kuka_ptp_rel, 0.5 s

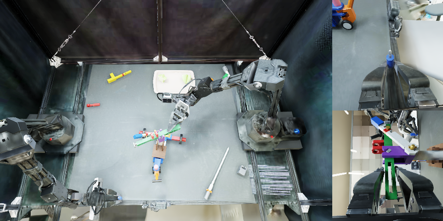R joints -24 19 34 103 82 -56, -47 -33 183, -79 61 0, 0 1 -100, 18. L joints -70 23 40 94 52 -148, -290 176 26, -2 -86 -51, -100 3 -1, 12. Camera -319 -5 974, 41 -2 -91, -2 -100 2

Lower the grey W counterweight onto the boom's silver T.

R: GRIP(0.0)
L: PTP_REL {A1 -0.11, A2 0.06, A3 -0.03, A4 -0.02, A5 0.06, A6 -0.11}
L: GRIP(0.0)
